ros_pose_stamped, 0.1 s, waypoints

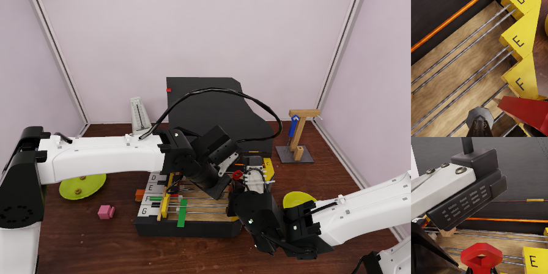R 222 -93 167, 95 21 -21, 18 -97 -16, 13. L 233 -49 136, 37 -37 -85, -70 -71 0, 7. Camera -163 -8 630, 78 -1 -62, -2 -100 -1
right_pose: {position: {x: 0.2217, y: -0.0934, z: 0.1667}, orientation: {x: -0.779, y: -0.019, z: -0.615, w: 0.120}}
right_gripper: {position: 0.0132}
left_pose: {position: {x: 0.2334, y: -0.0488, z: 0.1363}, orientation: {x: 0.891, y: -0.367, z: 0.248, w: 0.105}}
left_gripper: {position: 0.0067}

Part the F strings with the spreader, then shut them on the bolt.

right_pose: {position: {x: 0.2239, y: -0.1005, z: 0.1627}, orientation: {x: -0.746, y: -0.177, z: -0.604, w: 0.217}}
right_gripper: {position: 0.0000}
left_pose: {position: {x: 0.2322, y: -0.0450, z: 0.1305}, orientation: {x: 0.892, y: -0.373, z: 0.238, w: 0.099}}
left_gripper: {position: 0.0000}
